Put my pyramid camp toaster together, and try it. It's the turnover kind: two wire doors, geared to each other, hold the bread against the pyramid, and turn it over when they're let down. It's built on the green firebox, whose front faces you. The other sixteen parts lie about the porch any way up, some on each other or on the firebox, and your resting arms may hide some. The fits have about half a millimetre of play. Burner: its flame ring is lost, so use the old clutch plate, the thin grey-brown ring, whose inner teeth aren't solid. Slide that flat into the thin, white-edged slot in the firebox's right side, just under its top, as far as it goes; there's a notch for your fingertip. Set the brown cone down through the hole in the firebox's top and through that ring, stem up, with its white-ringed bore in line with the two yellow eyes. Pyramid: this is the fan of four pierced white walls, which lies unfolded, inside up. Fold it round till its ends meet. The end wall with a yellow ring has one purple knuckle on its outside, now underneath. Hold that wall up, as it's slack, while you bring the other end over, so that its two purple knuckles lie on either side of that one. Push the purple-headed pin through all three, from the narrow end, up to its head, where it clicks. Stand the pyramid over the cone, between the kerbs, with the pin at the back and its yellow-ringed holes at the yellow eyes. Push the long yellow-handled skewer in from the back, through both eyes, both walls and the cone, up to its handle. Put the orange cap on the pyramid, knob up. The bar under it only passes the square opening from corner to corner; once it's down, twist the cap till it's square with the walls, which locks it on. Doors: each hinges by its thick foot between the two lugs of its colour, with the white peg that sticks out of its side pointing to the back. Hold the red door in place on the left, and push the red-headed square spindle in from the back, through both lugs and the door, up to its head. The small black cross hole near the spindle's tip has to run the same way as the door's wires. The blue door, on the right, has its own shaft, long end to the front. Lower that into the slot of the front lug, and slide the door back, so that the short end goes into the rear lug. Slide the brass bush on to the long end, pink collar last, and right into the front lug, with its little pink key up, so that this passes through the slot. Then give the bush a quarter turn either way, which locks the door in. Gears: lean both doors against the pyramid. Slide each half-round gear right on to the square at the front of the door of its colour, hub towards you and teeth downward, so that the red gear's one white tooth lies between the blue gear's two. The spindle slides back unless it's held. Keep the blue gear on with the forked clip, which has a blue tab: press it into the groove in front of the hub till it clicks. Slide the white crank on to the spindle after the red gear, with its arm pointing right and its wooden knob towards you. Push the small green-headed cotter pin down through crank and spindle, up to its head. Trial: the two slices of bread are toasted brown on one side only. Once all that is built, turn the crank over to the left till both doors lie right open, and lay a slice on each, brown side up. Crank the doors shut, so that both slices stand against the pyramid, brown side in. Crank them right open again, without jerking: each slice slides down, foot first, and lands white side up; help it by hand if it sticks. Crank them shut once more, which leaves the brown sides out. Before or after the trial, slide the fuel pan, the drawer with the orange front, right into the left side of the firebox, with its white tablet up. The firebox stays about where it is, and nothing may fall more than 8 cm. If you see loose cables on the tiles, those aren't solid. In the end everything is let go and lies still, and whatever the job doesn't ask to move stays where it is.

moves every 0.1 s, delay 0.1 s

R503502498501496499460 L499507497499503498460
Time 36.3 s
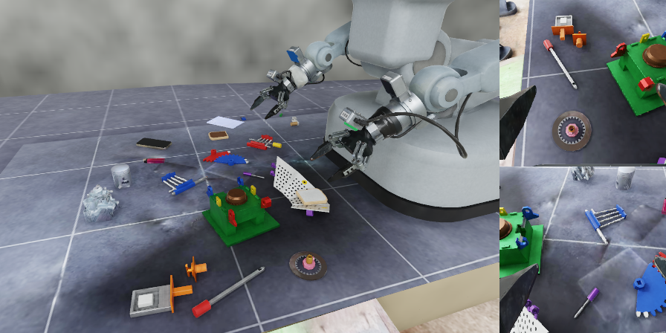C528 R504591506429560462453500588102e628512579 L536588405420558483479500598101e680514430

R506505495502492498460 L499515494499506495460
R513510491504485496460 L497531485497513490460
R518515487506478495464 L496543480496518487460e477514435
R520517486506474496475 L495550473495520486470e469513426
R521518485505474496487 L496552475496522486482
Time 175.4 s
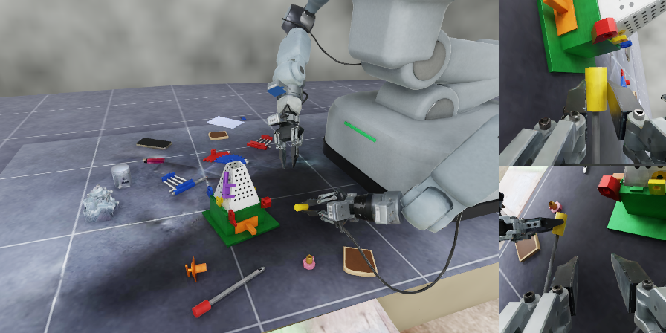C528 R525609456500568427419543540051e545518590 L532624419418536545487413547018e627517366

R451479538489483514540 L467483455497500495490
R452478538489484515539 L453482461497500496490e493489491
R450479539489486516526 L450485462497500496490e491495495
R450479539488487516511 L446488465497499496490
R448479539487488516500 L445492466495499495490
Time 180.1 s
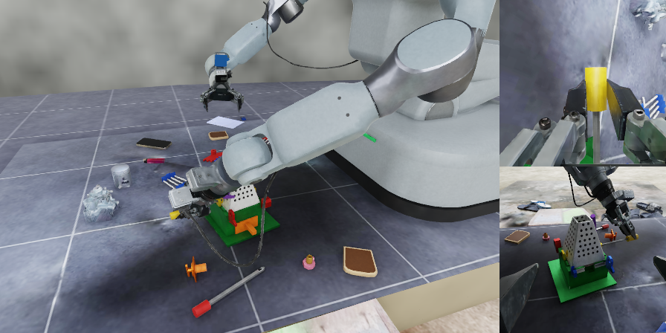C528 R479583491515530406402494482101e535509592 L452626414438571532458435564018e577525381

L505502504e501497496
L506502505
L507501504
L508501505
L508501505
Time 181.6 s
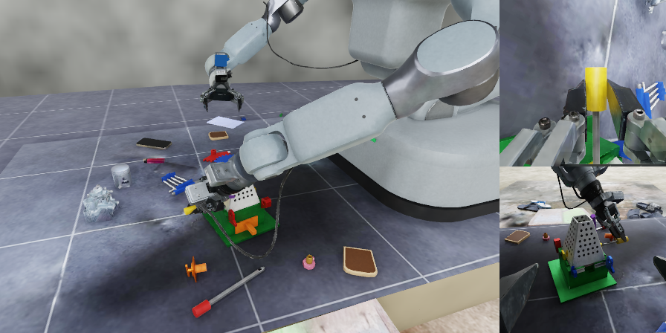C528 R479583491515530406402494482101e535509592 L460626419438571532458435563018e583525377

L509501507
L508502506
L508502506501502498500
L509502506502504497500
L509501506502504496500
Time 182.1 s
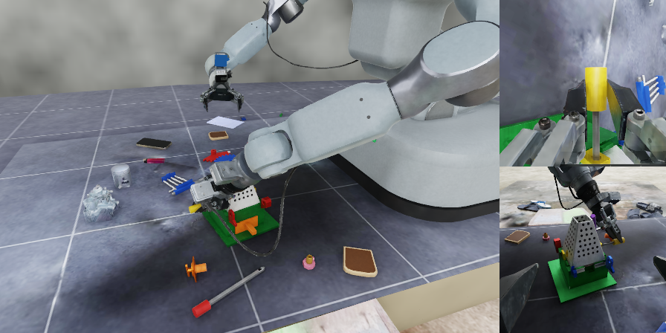C528 R479583491515530406402494482101e535509592 L463626421440572534458435564018e585525376

L509501505502504496500
L509501506502504496500
L508501505502504496500
L508501505502504496500
L506501503502503497500
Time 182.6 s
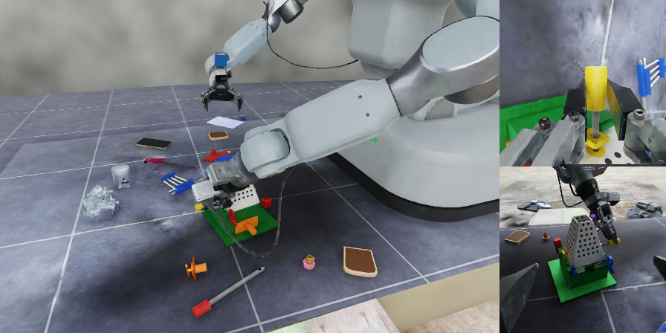C528 R479583491515530406402494482101e535509592 L467626423447574540458435564018e584524375

L506501504502503497500
L507501504502504496500
L508501505503504496500
L507501504503504496500
L505501503502503497500e489491496
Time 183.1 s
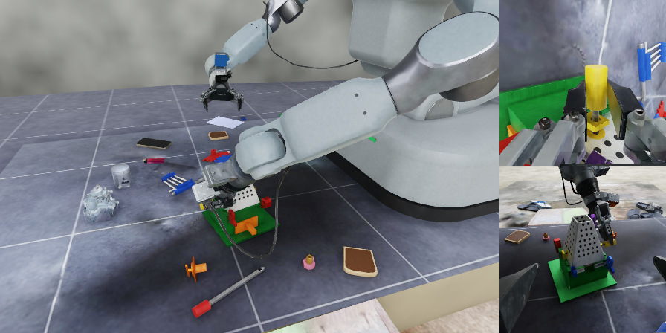C528 R479583491515530406402494482101e535509592 L470626426455576548458435563018e581522375

L504501503501503497500e487489496
L507502504501504496500
L508501504502505495500
L508501505503505495500
L504502502502503497500e487490498
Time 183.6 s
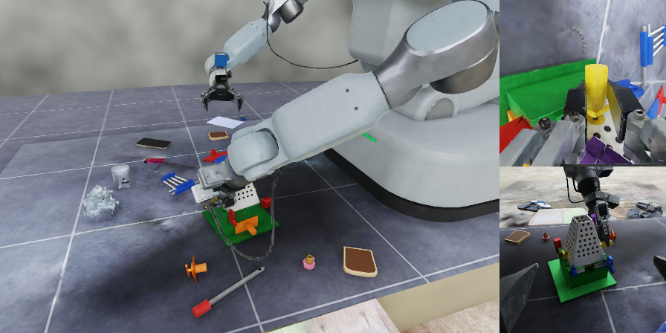C528 R479583491515530406402494482101e535509592 L473626427463577553458436564018e576519374

L503502502e491491497
L504502502
L503501502
L503501502
L503501502
L503501502
L503501502
L502501502
L502501501500500500514
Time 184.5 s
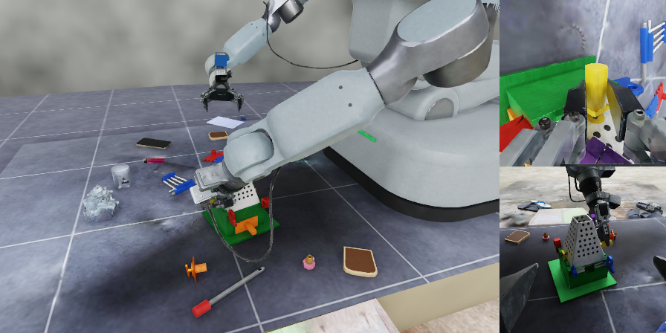C528 R479583491515530406402494482101e535509592 L473626427464576554458435564018e574517374

L502501501500500500508
L501501500500500500505
L499501498e497496498
L499501498e497496498
L498500496
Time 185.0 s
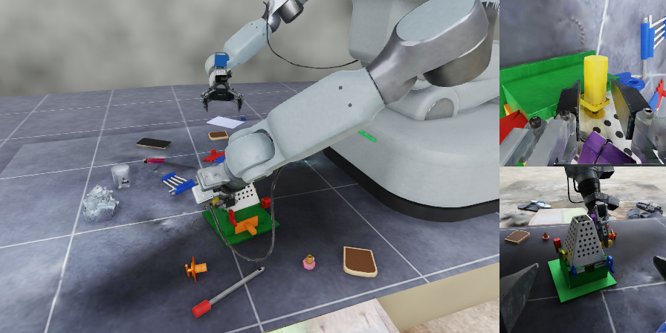C528 R479583491515530406402494482101e535509592 L474627429466576555458436564027e573516374

L497499496
L497499496
L497499497
L497499497
L498499497
L499500498
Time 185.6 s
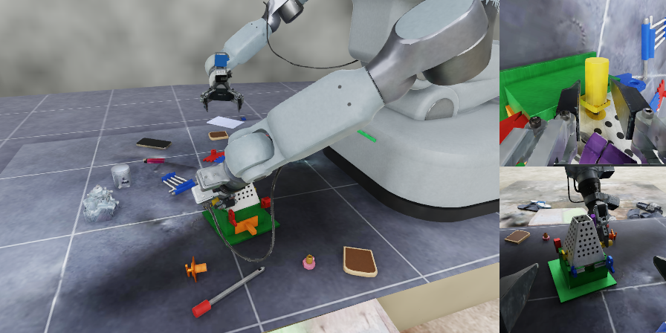C528 R479583491515530406402494482101e535509592 L474626428465576554458436564027e573516373

L499500499
hold
hold
L501495497
L503490493
L505485489
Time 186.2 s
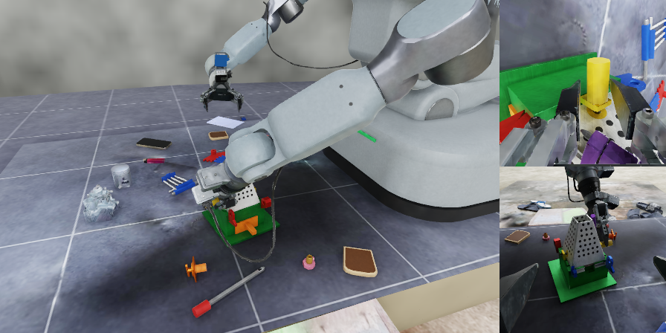C528 R479583491515530406402494482101e535509592 L475625426465577554458436564027e575514371

L506481488
L504491481493500509500e514483479
L500502474486500517500e519486480
L507512475482502518508
L505514477481501518508
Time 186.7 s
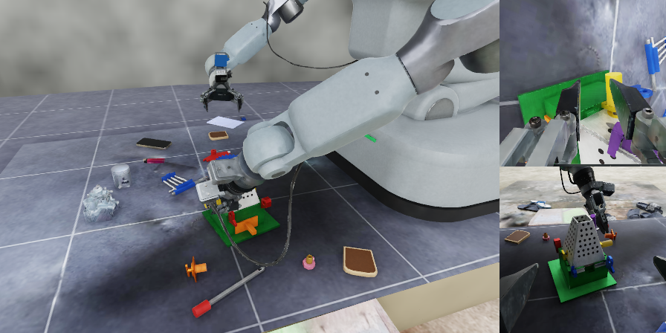C528 R479583491515530406402494482101e535509592 L474623412449577539469441575028e582510364

L505515476479501517506
L506515475478500516500
L505513474478500515500
L506513473477499514500e513515507
L505513474477498512500e509518511
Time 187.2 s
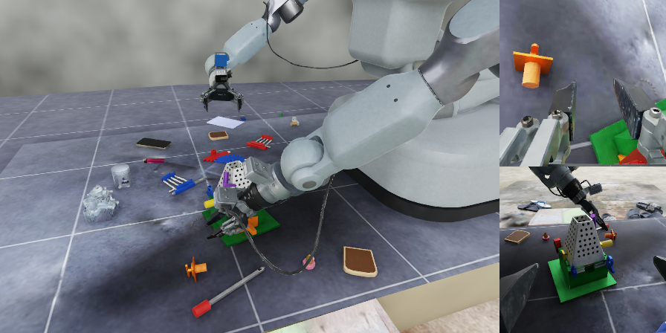C528 R479583491515530406402494482101e535509592 L474628396426567507483471594034e588513364

L504515477479498511500
L502515480483498508500
L505519482487498505500
L503514489491499503500
L504511493494499501500
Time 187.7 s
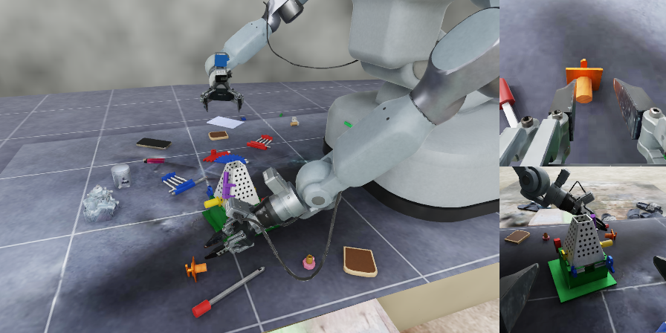C528 R479583491515530406402494482101e535509592 L474634387418555487482496598034e588520370

L502505497
L502503500
L502502501
L501502501
hold
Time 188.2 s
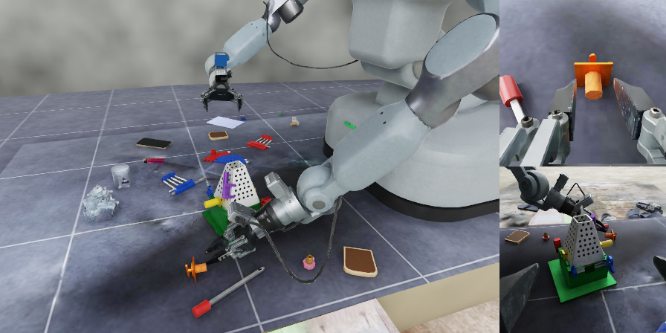C528 R479583491515530406402494482101e535509592 L475635385417555485482499598034e588522372

hold
hold
L499508501
L497515501
L497516499
L498513496
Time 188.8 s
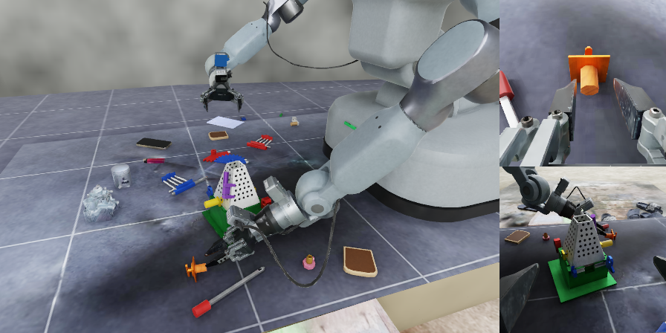C528 R479583491515530406402494482101e535509592 L474639387417555486483498598034e586524375

L499506496
L496504497
L493503498
L493503498
L495502497
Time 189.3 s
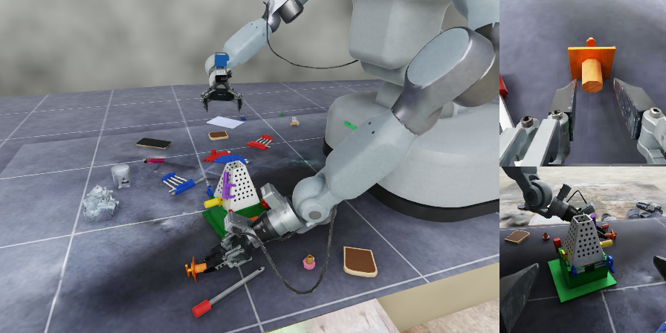C528 R479583491515530406402494482101e535509592 L472642386418555486482499598034e585526378

L495502497
L493502497
L494502498
L496500498500500500467
L498499498500500500467
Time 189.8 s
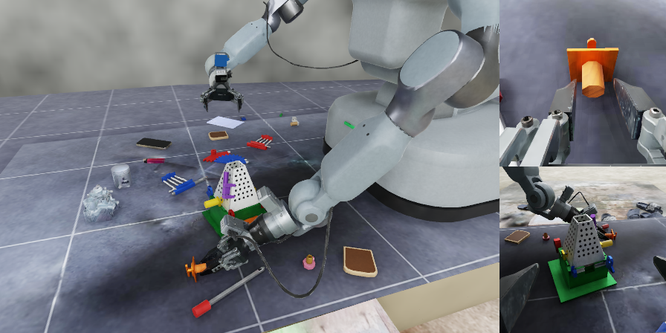C528 R479583491515530406402494482101e535509592 L471644385418555486482499598024e583527380

L498498499500500500477
L498498499500500500484
L498498498500500500484
L498498499500500500484
L498498499
L498498499
L498498499
L499498499
L499499499
hold
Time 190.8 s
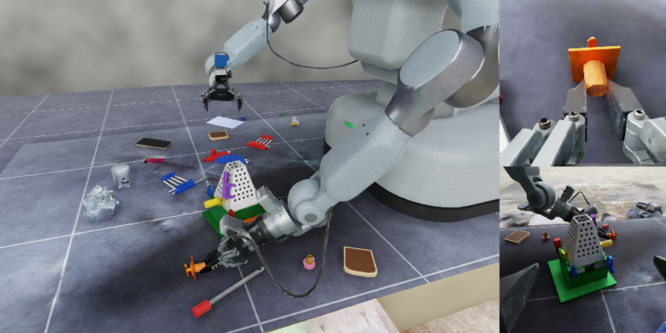C528 R479583491515530406402494482101e535509592 L470644385418555486483499598018e583526379

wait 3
L499492500
L499485500
L499468501
L500455503501500500490
L499442507503500500490
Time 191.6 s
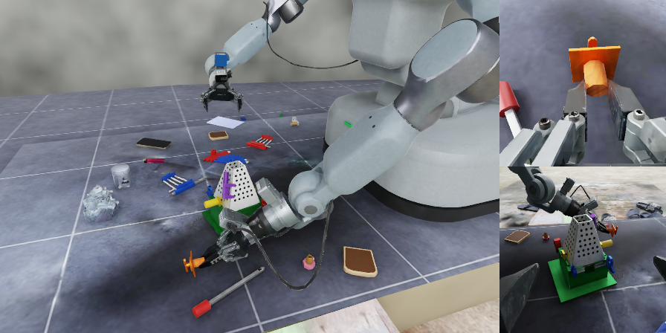C528 R479583491515530406402494482101e535509592 L471633383418556484481500598018e586521372

L499437511503501500490e522472468
L499435513504501500490e524473472
L499434512506499500490
L503438520513497494490
L504441528520496490490
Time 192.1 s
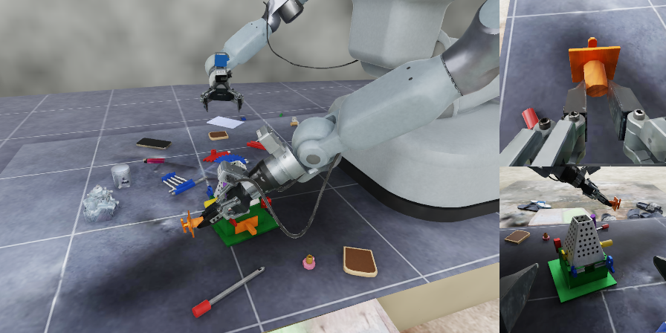C528 R479583491515530406402494482101e535509592 L473605386423563488478491597018e595507358

L504447534523494489490e513482488
L506457533523493488490e509490494
L508470533523492486490
L509481529521491484490
L506487528519490483490
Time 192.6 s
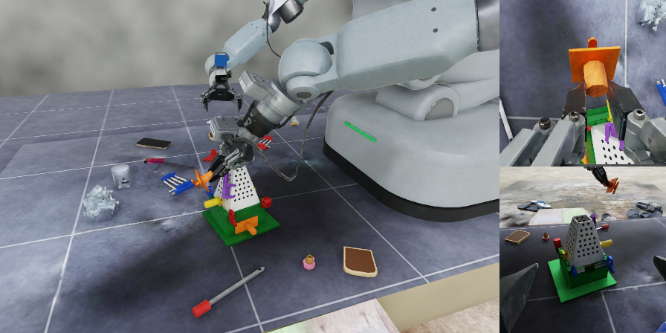C528 R479583491515530406402494482101e535509592 L478588402442581509457461581018e597501354

L507492530519490482490
L507496527518489482490
L507498524516487481490e481514513
L508499525514487479490e478518517
L508500527514487478490
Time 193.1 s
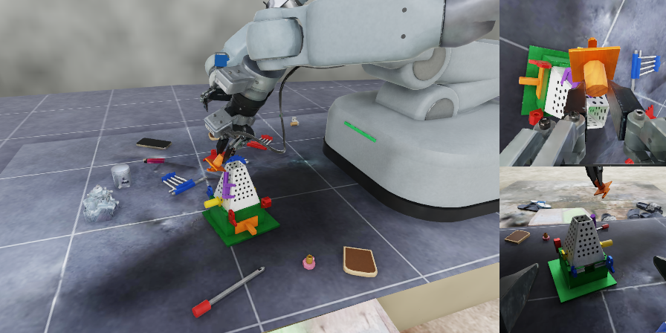C528 R479583491515530406402494482101e535509592 L483586418470591528428459555018e588505359

L509502526513487477490
L508502524511487477490e476523526
L507502524509487477490e476526531
L509504526510487477490
L508506520507489480490
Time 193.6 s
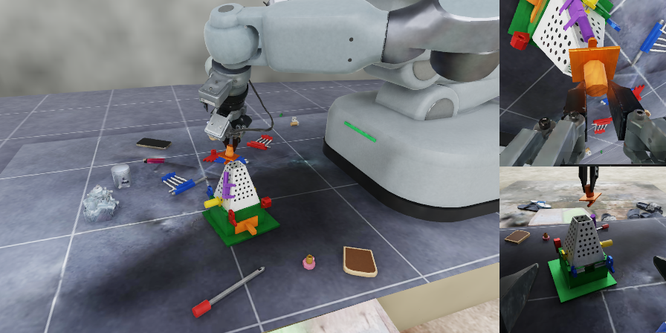C528 R479583491515530406402494482101e535509592 L489587433500590543406486530018e576515371

L506507516505491484490
L504508510503495489490
L503510506502497494490
L502507501501498497490
L502503501
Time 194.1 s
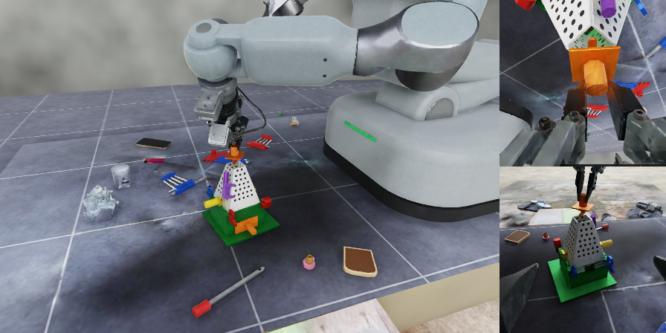C528 R479583491515530406402494482101e535509592 L490591437511587548402500521018e570520379

hold
L502501501
L502501501
L502501501
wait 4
L500499502499501502490
L500498503499502503490
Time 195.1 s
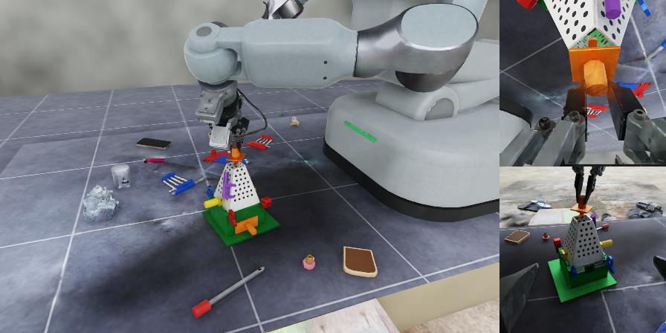C528 R479583491515530406402494482101e535509592 L491591438511587548402500521018e571521380

L500502502499502503490
L500507499e503508507
L502510499e503509509
L501508501
L500508499
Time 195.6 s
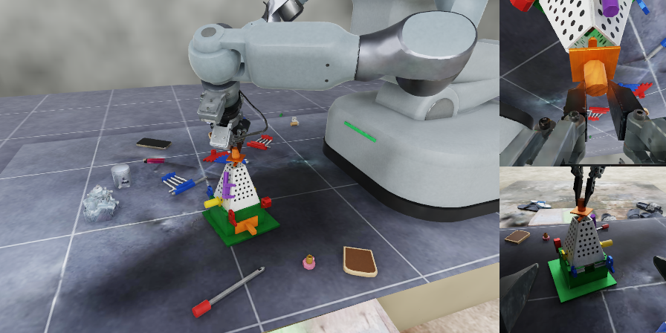C528 R479583491515530406402494482101e535509592 L491593438509588547403498523018e572523382

L499508499
L500508500
L500509499e501506508
L500509499e501507508
L500504501
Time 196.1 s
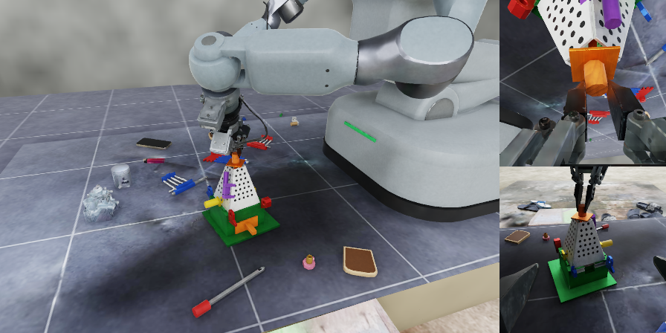C528 R479583491515530406402494482101e535509592 L491597438509588547403497523018e573525383

L500502499
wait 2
L500501500500492499490
L499501500500485499490
L499500499500483500490
L499500500500483501490
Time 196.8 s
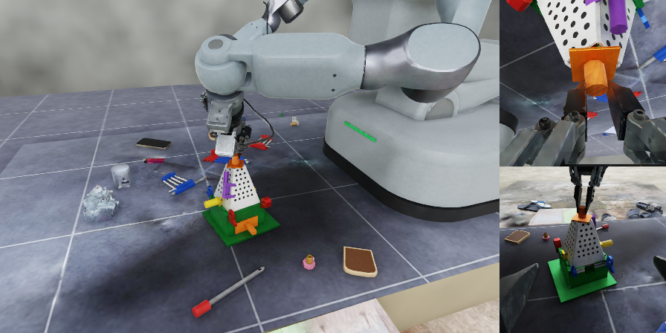C528 R479583491515530406402494482101e535509592 L490597438502587548400499506018e578528384

L499500500500482501490e525515505
L500500500499482501490e525516508
L499500501500482500490
L499500500500483500490
L499500499500483501490
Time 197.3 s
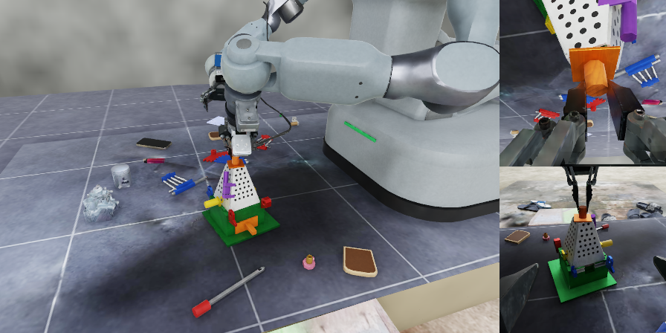C528 R479583491515530406402494482101e535509592 L489597438486588546404499473018e589534387

L500500500500483501490e523515515
L500500500500482500490e523517520
L499500500500482500490
L500500500500490501490
hold
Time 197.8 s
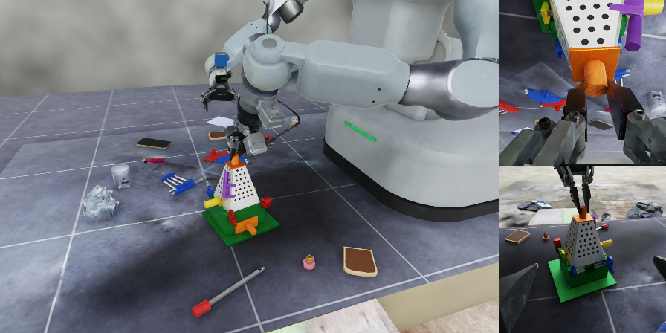C528 R479583491515530406402494482101e535509592 L489597437474588540415498448018e598539392

hold
hold
hold
L500500500500500500514
L500500500500500500512
L500500500500500500510
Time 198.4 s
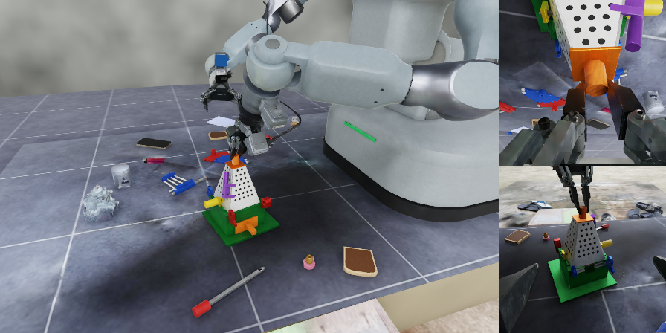C528 R479583491515530406402494482101e535509592 L489597437473588540415498447026e599539393

hold
hold
hold
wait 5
R504506511503502499473 L502494497
R509512521505503498473 L503489495
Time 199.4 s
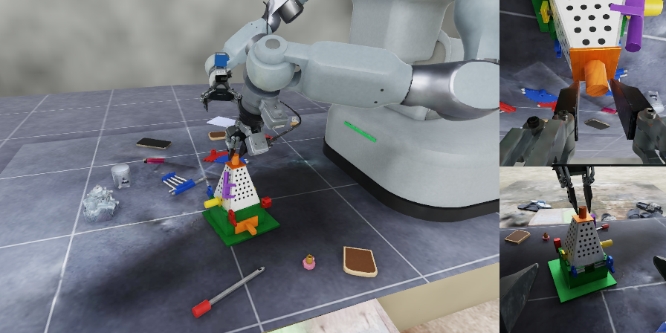C528 R479584492514531406401495484095e537507594 L489596437473588540415498448028e600539392

R518521538509505497480 L507481488499504503500
R523527546511507497495 L509476483499508506500e514496490
R527530552513508496500e525477525 L509483480499513511500e521497490
R528529550512507495500e524479521 L509492483499516514500
R526526550511508496500 L511498482497518516540
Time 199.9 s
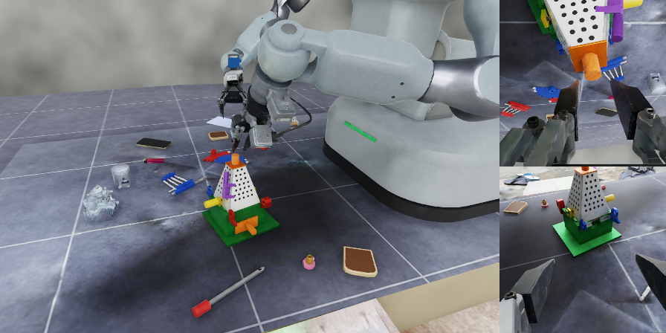C528 R489597515505548412400502496075e545498604 L493589430469584544408485464028e607537387

R524528552511509497500 L511497482497520517540
R526528552511509496500 L512497481496520518540
R528528551511508496500 L511498479496519519540e528494494
R527524553512509497500 L513498481496519519532e527496498
R527522554512510497500 L512498479495518519519
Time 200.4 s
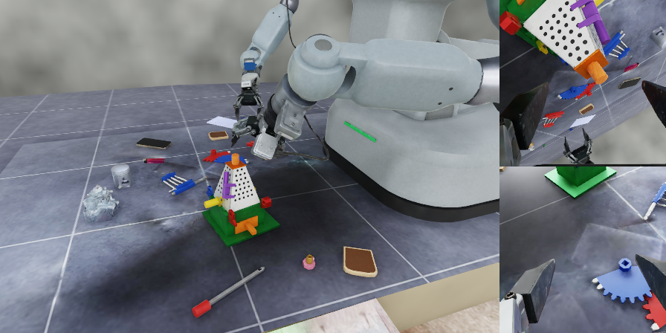C528 R499611543493565424401506514075e551486611 L498586423459574553413451501096e620532380

R529521554511510496500e509479508 L512499478494518520506
R529521553511510496500e509483506 L512500478494518520500
R527520554511511498500 L513501479494517520500
R525520555511511498500 L513500479493516521500e511435440
R527527551509510498500 L517503479491517520500
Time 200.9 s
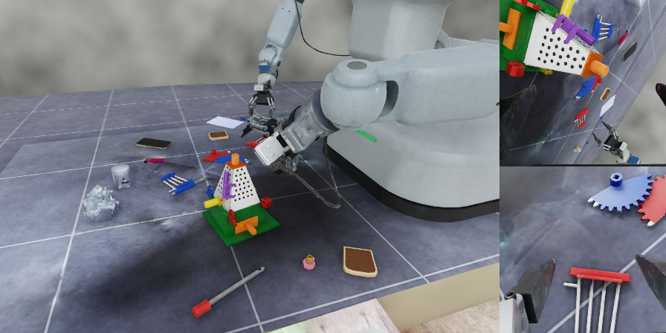C528 R511621570482578441406505534075e554479614 L502583413449563559444424532101e630520371

R524532548509510498500 L518502482491518522500e498439457
R519532538507508499500 L519501480491518523500e502459476
R513529531506506499500 L518501479491517524500e504474487
R507520521504504500500 L515501478491514523500
R504512514503503500500 L513501478491512522500
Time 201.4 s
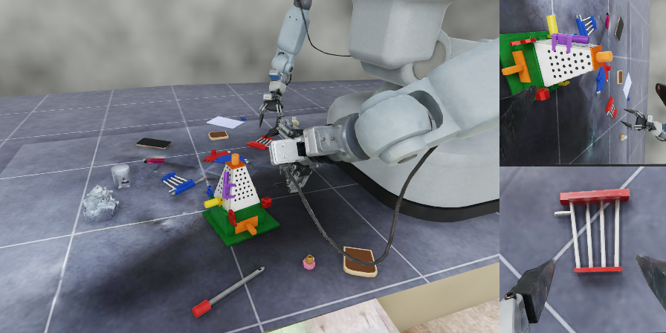C528 R519635587477585452411502546075e558483614 L509581404443549566492417556101e631500356

R501505507 L513501479490511523500
R501502503e506503500 L514502479490511523500
Re506502500 L514502480490510522500
L512501479490509522500
L512501481491508520500
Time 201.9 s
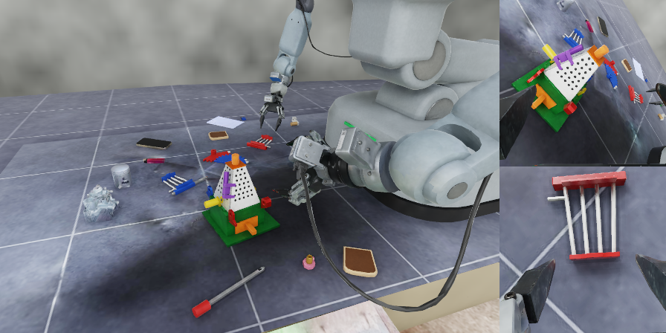C528 R519637589476585453412501547075e560485614 L515579396438536570538436566101e633498355

L510502482492506519500
L507501486494504515500
L505501487495503512500
L503500491496502508500
L502502494497501504500
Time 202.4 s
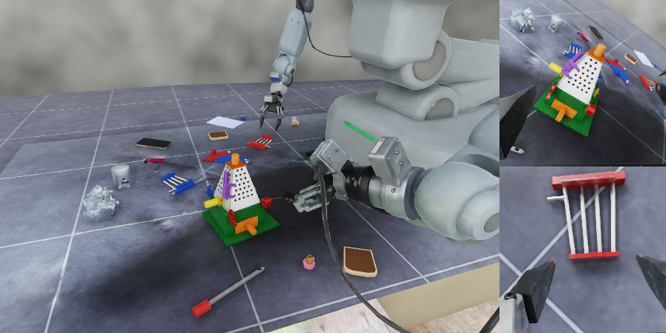C528 R519637589476585454412501547075e560485614 L519579390436527572558456568101e633500356

L501500497
L500500498
hold
hold
R499509499
R499516498
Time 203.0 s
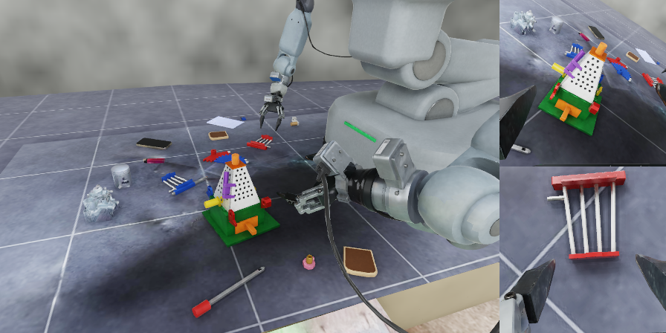C528 R520638589477585454412502547075e561487613 L519579389436527572559457569101e633500357

R498516498499500500500
R497512501
R497507502
R497505499
R497505497
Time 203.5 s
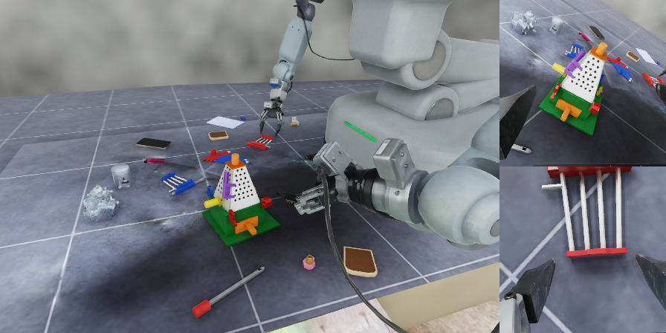C528 R519644589477585453412502547075e563494611 L519579389436527572559457569101e633500357

R497506496
R498504498e506507498
R498504498e506507498
R497505497
R498504497
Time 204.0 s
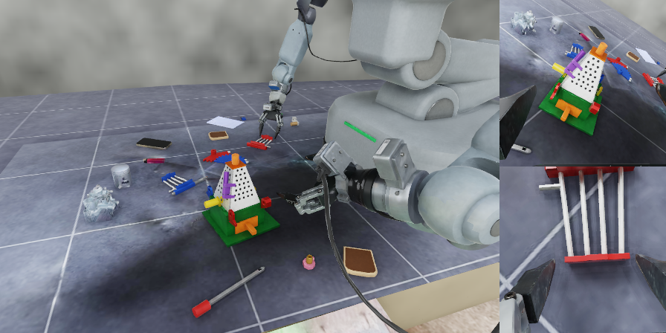C528 R519646587477585453412502547075e565497610 L519579389436527572559457569101e633500357

R497501498500500501460
R498500500500500501460
R498500500500500501460
R498500500500500500460
R498500500500500500460
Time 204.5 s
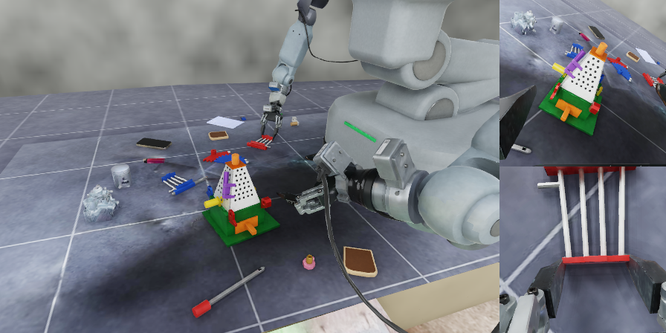C528 R519647586477585453412502547056e565498610 L519579389436527572559457569101e633500357

R498500500500500500460
hold
hold
hold
hold
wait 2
